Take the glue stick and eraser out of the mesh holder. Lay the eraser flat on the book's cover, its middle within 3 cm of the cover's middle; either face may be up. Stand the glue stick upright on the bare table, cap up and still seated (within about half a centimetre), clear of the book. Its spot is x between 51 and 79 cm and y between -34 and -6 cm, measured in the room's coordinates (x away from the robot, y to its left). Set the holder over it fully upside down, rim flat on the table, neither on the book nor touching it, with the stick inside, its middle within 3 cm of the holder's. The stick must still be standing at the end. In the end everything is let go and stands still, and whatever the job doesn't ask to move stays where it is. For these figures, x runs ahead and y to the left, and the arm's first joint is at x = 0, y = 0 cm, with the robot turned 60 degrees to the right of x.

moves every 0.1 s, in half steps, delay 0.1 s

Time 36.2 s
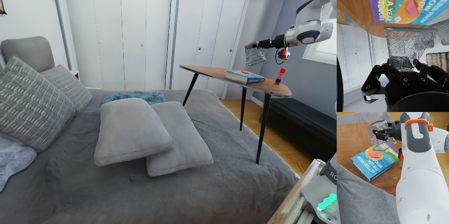C527 R639513533433532567427487433080e650463379

R574498526518470527490
R566498524515472523490
R577500520515472523490
R581500513517472525490
R573498510517472523490
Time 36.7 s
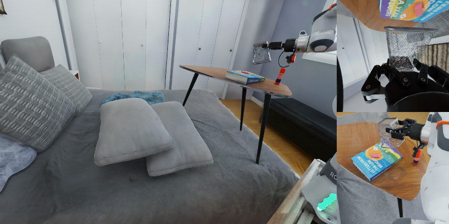C527 R652511533420515558440484421080e661472387

R578500497517474521490
R577502487519474521490
R581500477519474521490
R557502485515478517490
R555504473515480515490
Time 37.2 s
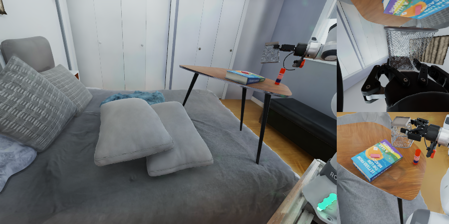C527 R667509530412498548453487413080e673484392

R550504461517482513490
R551502451517482513490
R545502455515484509490
R539504456512486507490
R530504458510488507490
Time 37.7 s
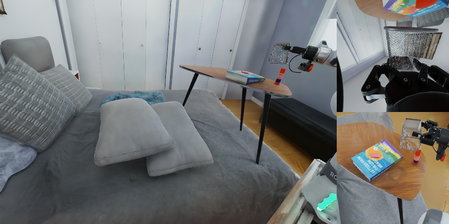C527 R678508522410488541460493409080e681491393

R522506463508490506490
R516506467506490506490
R512508469504490506490
R508510473504492506490
R507512476502492504490
